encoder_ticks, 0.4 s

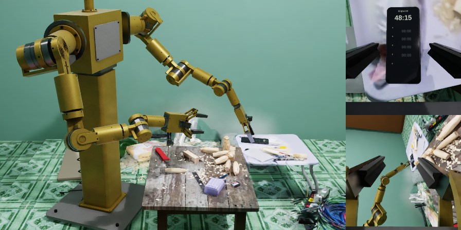R joints -77 69 55 -90 52 17 60, 489 36 539, 54 80 -26, -14 -22 -96, 64. L joints 47 72 -66 -28 -15 44 -28, 655 565 268, 46 9 -89, 15 -99 -2, 90. Camera 930 -1618 1207, -32 88 -34, 94 34 0
1173,2836,2674,1029,2639,2245,2731,64,2584,2872,1301,1727,1876,2548,1732,90

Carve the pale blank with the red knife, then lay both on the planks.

1173,2836,2674,1029,2639,2245,2731,66,2595,2858,1314,1650,1869,2600,1715,91
